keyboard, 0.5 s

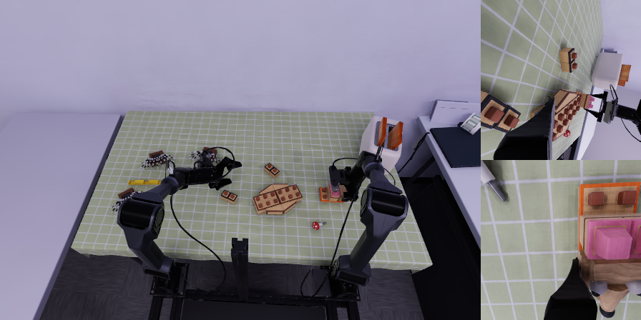R 396 969 509, -9 100 1, 7 0 100, 63. L -50 876 549, 78 50 39, 44 -87 23, 91. Camera 1016, -2 82 57, 100 2 0

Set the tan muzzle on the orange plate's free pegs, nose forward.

R> a4 f1 w1 x41
